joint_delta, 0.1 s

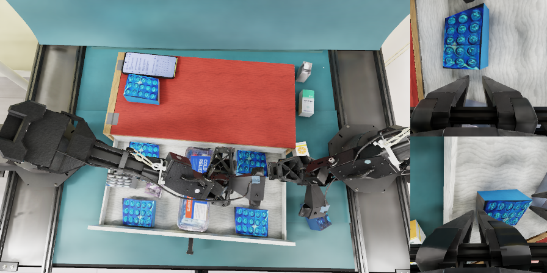R joints 20 -12 62 -42 20 -40, -44 -199 45, 9 45 -89, -13 89 44, 0. L joints -14 32 -4 32 46 -25, -47 -72 51, 30 -38 -87, -93 6 -35, 18. Camera -163 5 806, 28 0 -96, 2 -100 1

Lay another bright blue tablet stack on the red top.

R488523506443474550501 L504511502505492495499
